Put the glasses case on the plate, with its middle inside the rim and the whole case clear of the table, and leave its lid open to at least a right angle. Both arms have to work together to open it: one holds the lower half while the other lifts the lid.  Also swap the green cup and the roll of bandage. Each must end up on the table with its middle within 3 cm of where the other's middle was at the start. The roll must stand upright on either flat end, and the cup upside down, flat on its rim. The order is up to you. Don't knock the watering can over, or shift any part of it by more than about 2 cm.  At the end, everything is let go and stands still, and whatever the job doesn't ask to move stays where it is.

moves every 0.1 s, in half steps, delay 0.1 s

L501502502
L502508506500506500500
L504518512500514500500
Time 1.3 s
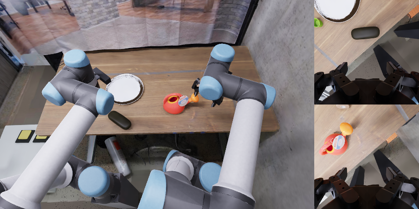C559 R552688368497600498575501434085 L426687364498600498575500434085

L508530519500524500500
L510546528499536498500
L513560536499546498500
L514572540499554498500
L517584543499562498500
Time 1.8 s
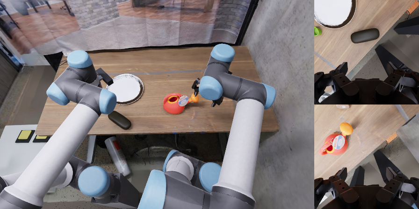C559 R552688368497600498575501434085 L428692368498600498563500423085

L518594545499568498500
L515602544499574498500
L515610544499580498500
L514614540499582498500
L512618537499586498500
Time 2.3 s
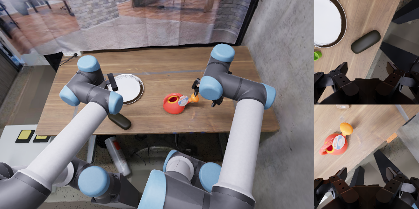C559 R552688368497600498575501434085 L431706375499600499530500405085

L509618531499586498500
L507618525499586498500
L505616522499584498500
L503612516499582498500
L502606512499578498500
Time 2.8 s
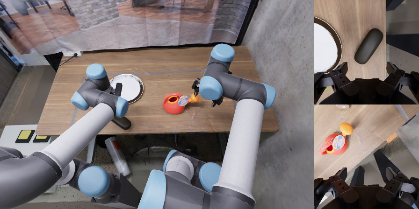C559 R552688368497600498575501434085 L433723381499600500486500401085

L499598506499572498500
L497590503500566500500
L496578498500558500500
L495568497500550500500
L496554495498540501500
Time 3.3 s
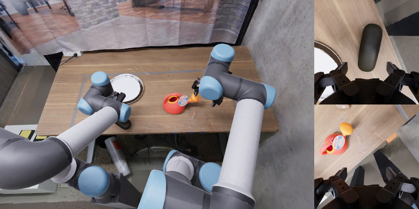C559 R552688368497600498575501434085 L433736382500600501452501412085

L495542494498528501500
L495528494498518501500
L495520494498510501500
L496512495
L496510495
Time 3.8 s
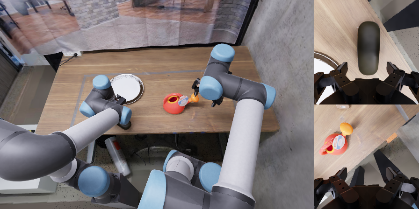C559 R552688368497600498575501434085 L433740382500600501442501419085

L496508495
L496506495
L496506495
L497504497
L497502497
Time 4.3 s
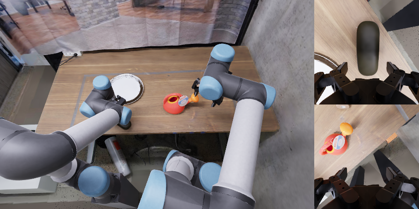C559 R552688368497600498575501434085 L433741381500600500441500419085

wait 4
L501518502
L501560502
L500600500
L497610497
L497588497
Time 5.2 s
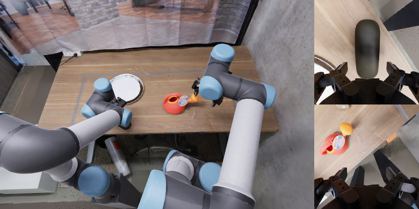C559 R552688368497600498575501434085 L432749381500600500442500419085

L499558496
L500532497
L500516500
L500508500
L500504500
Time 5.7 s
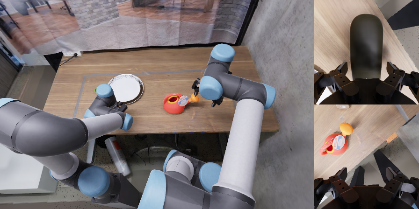C559 R552688368497600498575501434085 L432756381500600500442500419085

hold
hold
hold
hold
L500498500500500500460
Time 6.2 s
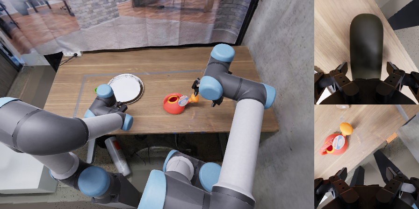C559 R552688368497600498575501434085 L432756381500600500442500419085

L500498500500500500460
L500498500500500500460
hold
L501498502500500500460
L500496500500500500460
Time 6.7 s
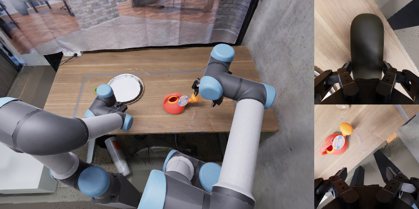C559 R552688368497600498575501434085 L432756381500600500442500419065

L501496502500500500460
L501496502500500500460
L501496502
L503496503
L503496503
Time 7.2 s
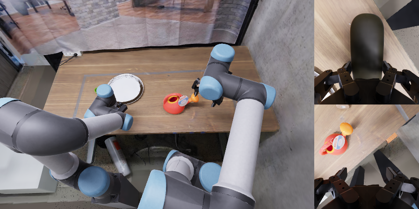C559 R552688368497600498575501434085 L432756380499600500442499419065

L503496503
hold
hold
L500498500
hold
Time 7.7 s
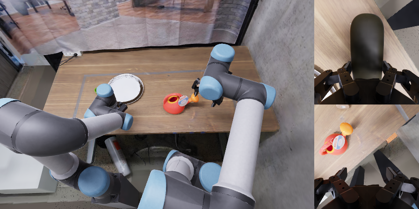C559 R552688368497600498575501434085 L432755381500600500442500419065

L500496500
L500496500
L500484500
L500474500
L500464500
L500456500
L499464498
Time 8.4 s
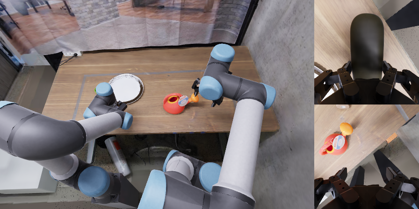C559 R552688368497600498575501434085 L432752381500600500442500419065

L500476497
L500486497
L500494500
hold
hold
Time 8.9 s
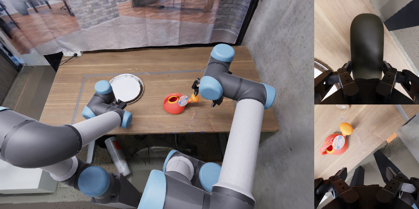C559 R552688368497600498575501434085 L432749381500600500442500419065

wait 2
L503494507
L508478529500492500490
L516454561500482500490
L525424598500470500490
L532392629500460500490
L534364650500452500490
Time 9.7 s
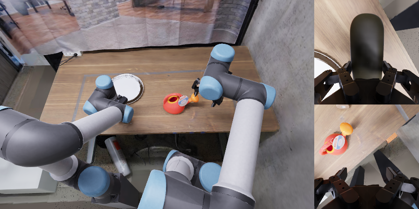C559 R552688368497600498575501434085 L435742389500600500448500414065

L533342659500446500490
L529330657499442498490
L523326646499444498490
L516336628499446498490
L510356602500454500490
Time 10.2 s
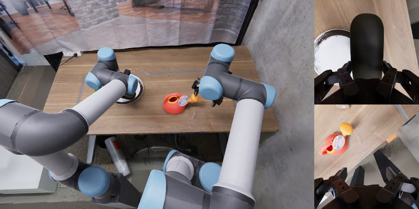C559 R552688368497600498575501434085 L440717413500600500474501403065

L505392573498466501490
L501430546498478501490
L499462527498486501490
L497484515498492501490
L496496508
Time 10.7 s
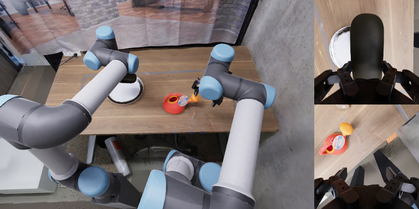C559 R552688368497600498575501434085 L441703421500600500488500401065

L495502504
L497504503
L496504501
L497504500
hold
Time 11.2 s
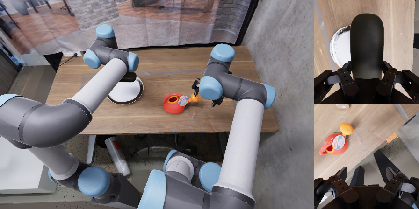C559 R552688368497600498575501434085 L440703422500600500489500401065

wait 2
R497500503500498500500
R493502511503492503500
R483506524505484506500
R472508538509472511500
R458512557513460516500
R444516571516448520500
R431518586520438522500
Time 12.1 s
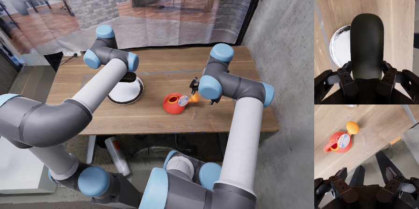C559 R548689373492600500583507445085 L440704422499600500489500401065

R419520597526428526500
R406520607530420527500
R393520612535412531500
R382520615541406531500
R371518617545402533500
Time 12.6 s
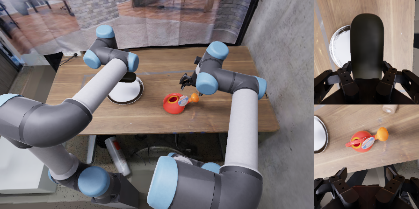C559 R534693388475597508595526483085 L440704422499600500489500401065

R363518613549400532500
R355516610555398533500
R350516603558398533500
R346514596562398532500
R346512586565402533500
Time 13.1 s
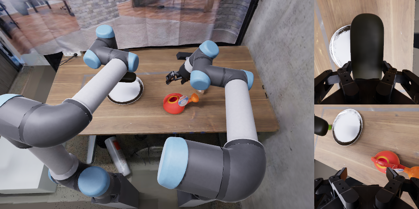C559 R513696404453587513583538541085 L440704422499600500489500401065

R347510577566406531500
R351508566566410531500
R356506557566416531500
R364504545565424530500
R374502538561430528500
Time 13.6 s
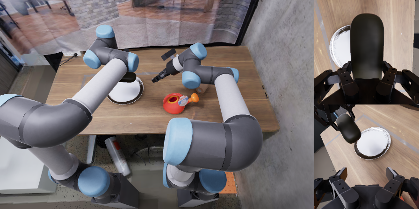C559 R491698414433573513547528584085 L440703422500600500489500401065

R386502528557438526500
R400500522552448523500
R416500517543456519500
R433500513535466515500
R452498508526476513500
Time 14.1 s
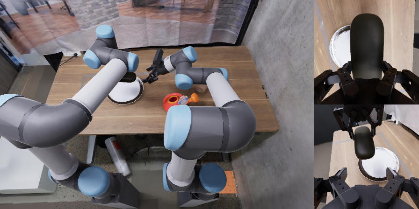C559 R476698417421561510518507598085 L440703422500600500489500401065

R468498505518484509500
R481498505509490505500
R490498503505494503500
R494498502
R497498503
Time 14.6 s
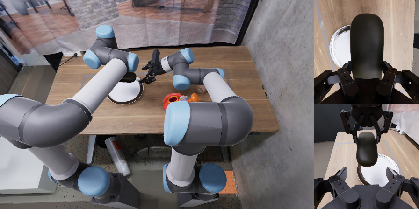C559 R472698418419557509511501599085 L440703422500600500489500401065

R497498503
hold
hold
hold
hold
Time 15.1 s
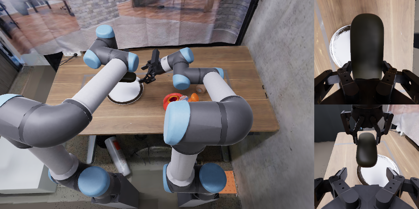C559 R472698418418557508511501599085 L440703422500600500489500401065

hold
R487510503
R452534508
R418556512
R408562510
R424550507
R450534505
R473518501
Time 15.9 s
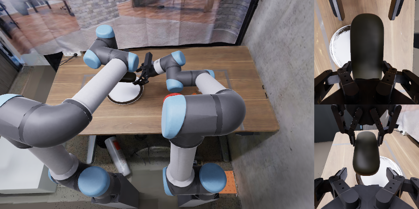C559 R461705419418557508511501599085 L440703422500600500489500401065

R487510500
R496504501
hold
hold
hold
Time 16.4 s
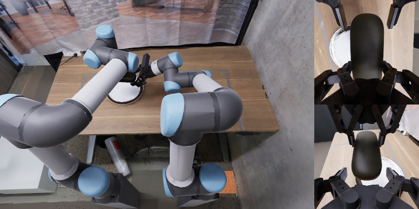C559 R459706420418557508511501599085 L440703422500600500489500401065

R500500500502502499489
R500500500500502500489
R500500500500500500483
R502500499500500500483
R500500497500500500486
